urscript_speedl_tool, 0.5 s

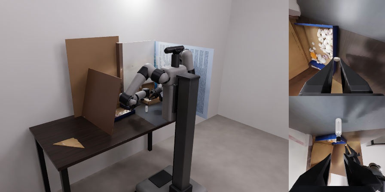R 44 716 1902, -77 56 -31, 37 0 -93, 34. L -113 762 1760, -34 90 27, 69 43 -57, 17. Camera 845, 0 34 94, 100 0 0

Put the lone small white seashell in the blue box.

speedl(in_tool([0.000, 0.000, 0.000, 0.00, 0.00, 0.00]), a=5) # right
rq_move(153) # right
speedl(in_tool([-0.041, -0.111, 0.059, 0.06, -0.02, -0.25]), a=5) # left
rq_move(220) # left
